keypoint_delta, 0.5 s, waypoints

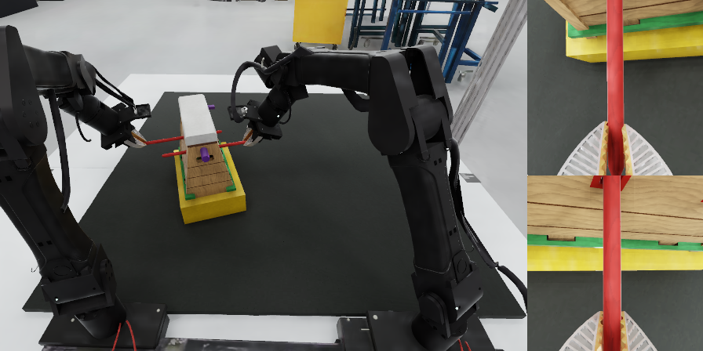R -40 404 610, -52 84 16, -27 -34 90, 7. L -309 401 598, 35 83 42, 27 34 -90, 7. Camera 563, 0 65 76, 100 0 0

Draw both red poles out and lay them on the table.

R521501505502500503505504495 L496500501497500501499503493
